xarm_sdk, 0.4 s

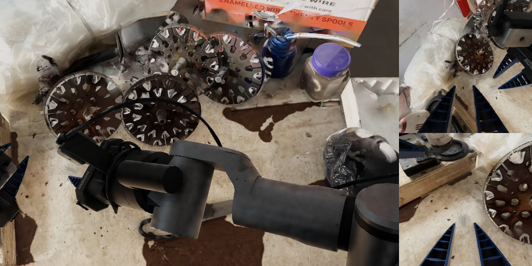R 420 207 27, 34 69 -64, 89 -45 0, 30. L 412 284 130, 81 -34 -47, -55 -73 -41, 28. Camera 138 12 825, 39 -2 -92, -5 -100 0
right.set_servo_cartesian([420.4, 206.6, 27.4, -179.9, -50.0, 63.4])
right.set_gripper_position(252)
left.set_servo_cartesian([412.1, 283.8, 129.7, -138.6, -51.4, -71.4])
left.set_gripper_position(240)

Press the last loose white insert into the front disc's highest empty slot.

right.set_servo_cartesian([421.8, 210.9, 20.0, -179.7, -50.0, 63.2])
right.set_gripper_position(251)
left.set_servo_cartesian([412.1, 283.6, 129.8, -138.6, -51.4, -71.3])
left.set_gripper_position(242)
